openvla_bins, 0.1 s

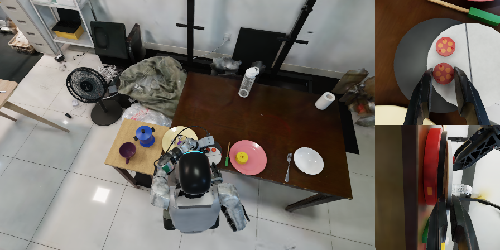R 151 228 1165, -13 -81 57, -2 -57 -82, 5. L 121 147 1196, 71 29 65, 11 86 -50, 26. Camera 1163, 0 -49 -87

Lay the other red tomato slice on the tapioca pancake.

128 128 128 128 128 128 0 128 128 128 128 128 128 131
